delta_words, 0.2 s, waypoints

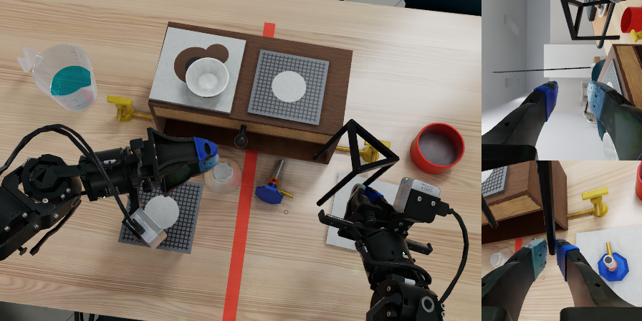R 167 760 208, -8 53 84, 90 40 -18, 7. L -34 669 229, 98 0 19, -1 100 1, 27. Camera 899, 0 95 31, 100 0 0

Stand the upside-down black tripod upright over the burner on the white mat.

R right 34 down 8 near 10 tipaway 6 cw 3 tipright 11 close 7 L right 0 open 1
